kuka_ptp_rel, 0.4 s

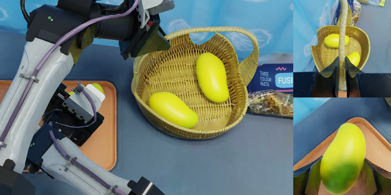R joints 60 140 114 -43 57 88, 371 174 44, 82 -26 -50, -45 -84 -30, 67. L joints -13 115 114 -45 53 32, 448 0 254, 23 -87 -44, -94 -31 12, 9. Camera 58 -21 1047, 33 5 -94, 14 -99 0

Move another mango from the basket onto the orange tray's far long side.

R: PTP_REL {A1 -0.01, A2 2.01, A3 1.75, A4 -1.48, A5 0.06, A6 1.14}
R: GRIP(29.3)
L: GRIP(0.0)
